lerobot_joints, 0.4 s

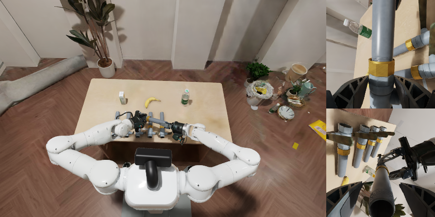R joints -25 -25 -5 -110 -59 -14 -15, 412 -22 196, 33 89 -30, -37 42 83, 60. L joints 11 -21 14 -119 -14 18 -8, 460 101 165, 62 -52 -58, -68 1 -73, 40. Camera -153 -35 1273, 54 1 -84, 6 -100 2
{"right_j1.pos": -24.6, "right_j2.pos": -24.7, "right_j3.pos": -5.4, "right_j4.pos": -109.8, "right_j5.pos": -58.7, "right_j6.pos": -13.8, "right_j7.pos": -15.2, "right_grip.pos": 75, "left_j1.pos": 11.5, "left_j2.pos": -21.0, "left_j3.pos": 14.5, "left_j4.pos": -119.5, "left_j5.pos": -13.6, "left_j6.pos": 17.9, "left_j7.pos": -8.1, "left_grip.pos": 50}

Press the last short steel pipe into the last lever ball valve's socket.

{"right_j1.pos": -24.4, "right_j2.pos": -24.7, "right_j3.pos": -4.2, "right_j4.pos": -109.6, "right_j5.pos": -38.6, "right_j6.pos": -18.9, "right_j7.pos": -9.1, "right_grip.pos": 75, "left_j1.pos": 11.5, "left_j2.pos": -21.0, "left_j3.pos": 14.5, "left_j4.pos": -119.4, "left_j5.pos": -13.6, "left_j6.pos": 17.9, "left_j7.pos": -8.1, "left_grip.pos": 28}
